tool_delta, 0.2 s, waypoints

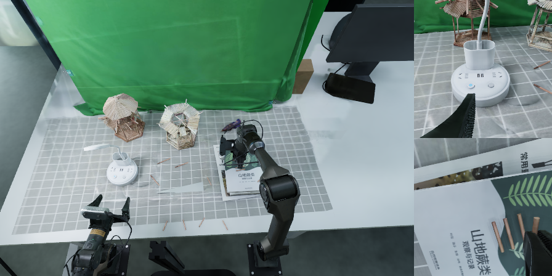R 154 930 480, -2 100 4, 8 -4 100, 3. L -332 885 281, 8 28 96, 100 1 -9, 100. Camera 1025, 2 84 54, 100 -2 0

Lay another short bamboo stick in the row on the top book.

R493520520503498468497 L500500500
